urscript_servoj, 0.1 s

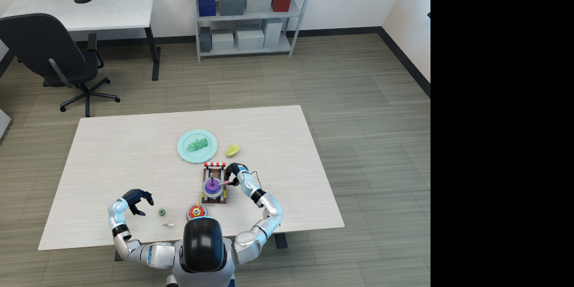R joints -64 -59 57 4 16 36 10, 345 -122 138, -28 75 -60, 96 24 -15, 14, tips -53 71 112, -48 90 118, -62 49 36. L joints -20 49 17 30 5 -36 -58, 240 263 143, -35 -47 -81, 82 -57 -3, 43, tips 4 55 125, 4 107 131, 42 42 54. Camera -154 -32 1215, 56 -3 -83, -7 -100 -1
servoj([-1.1218, -1.0322, 0.9993, 0.0698, 0.2828, 0.6262, 0.1715]) # right
rq_move(220) # right
set_thumb([-0.053, 0.071, 0.112]) # right
set_index([-0.048, 0.090, 0.118]) # right
set_middle([-0.062, 0.049, 0.036]) # right
servoj([-0.3543, 0.8566, 0.3041, 0.5250, 0.0873, -0.6229, -1.0188]) # left
rq_move(140) # left
set_thumb([0.004, 0.055, 0.125]) # left
set_index([0.004, 0.107, 0.131]) # left
set_middle([0.042, 0.042, 0.054]) # left

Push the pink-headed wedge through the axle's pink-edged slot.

servoj([-1.1347, -1.0112, 0.9924, 0.0545, 0.2833, 0.6624, 0.1452]) # right
rq_move(255) # right
set_index([-0.048, 0.091, 0.118]) # right
rq_move(126) # left
set_thumb([0.004, 0.056, 0.125]) # left
set_index([0.004, 0.106, 0.131]) # left
